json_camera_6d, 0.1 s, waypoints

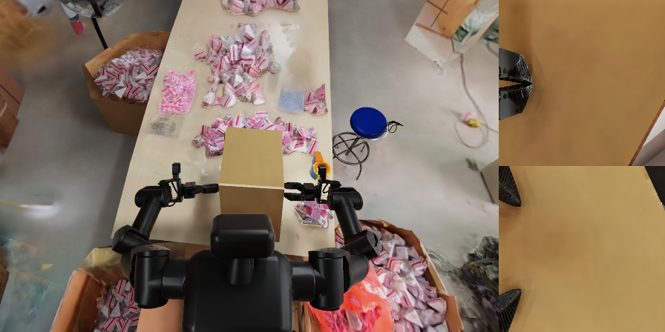R 122 108 1324, -100 -4 4, 5 -30 95, 95. L -125 97 1331, 100 -8 -1, 0 21 -98, 0. Camera 1546, 1 -46 -89
{"right": {"position": [0.122, 0.108, 1.324], "rotation": [0.028, -0.952, -0.304, 0.048, -0.303, 0.952], "gripper": 0.095}, "left": {"position": [-0.125, 0.097, 1.331], "rotation": [-0.078, -0.974, -0.211, 0.002, 0.211, -0.977], "gripper": 0.000}}

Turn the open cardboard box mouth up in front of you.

{"right": {"position": [0.115, 0.109, 1.315], "rotation": [-0.080, -0.906, -0.415, 0.019, -0.418, 0.908], "gripper": 0.095}, "left": {"position": [-0.110, 0.099, 1.317], "rotation": [0.052, -0.945, -0.323, -0.026, 0.322, -0.946], "gripper": 0.000}}
